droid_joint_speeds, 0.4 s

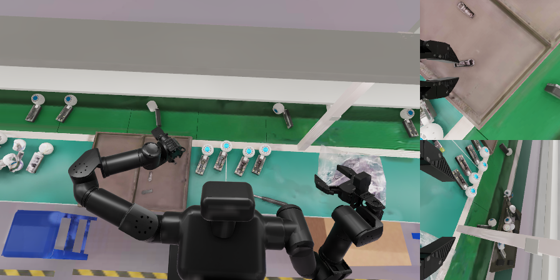R joints 26 -21 -75 -153 0 73 97, 265 -445 270, 73 34 -59, 40 -91 -2, 108. L joints -90 67 -110 -129 165 -16 73, 369 227 59, 0 0 -100, 64 -77 0, 31. Camera -33 44 1276, 39 0 -92, 3 -100 1

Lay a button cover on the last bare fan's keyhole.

[0.00, 0.00, 0.00, 0.00, 0.00, 0.00, 0.00, 0.00, 0.01, 0.04, 0.00, -0.03, 0.01, -0.11, -0.01, 0.70]
